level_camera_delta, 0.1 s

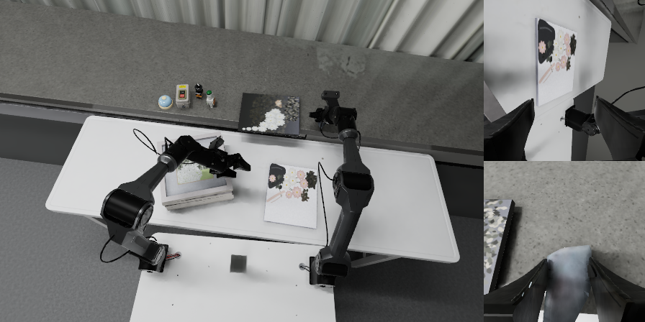R 359 857 669, 5 76 65, 100 -1 -6, 39. L 14 810 386, 79 62 -3, 62 -79 -3, 69. Camera 1001, 2 89 46, 100 -2 0

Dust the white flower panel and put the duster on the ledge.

R521489521506506500461 L500500500500500500501
